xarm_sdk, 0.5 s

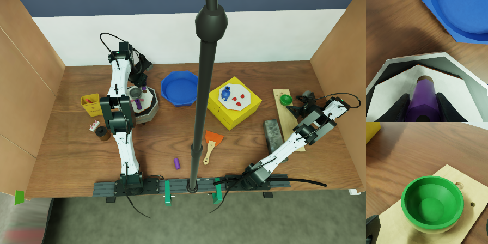R 404 -572 55, 69 58 -43, 64 -77 -1, 91. L 476 228 174, 26 -20 -95, -64 -77 -1, 23. Camera -189 46 992, 47 -1 -88, -4 -100 0
right.set_servo_cartesian([404.3, -572.3, 55.1, -178.7, -64.7, 38.6])
right.set_gripper_position(782)
left.set_servo_cartesian([476.0, 228.0, 174.2, -179.5, -19.0, -40.0])
left.set_gripper_position(198)

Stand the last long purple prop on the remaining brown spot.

right.set_servo_cartesian([404.4, -572.2, 55.1, -179.0, -64.6, 38.9])
right.set_gripper_position(790)
left.set_servo_cartesian([475.1, 227.2, 159.2, -179.5, -18.8, -40.0])
left.set_gripper_position(58)
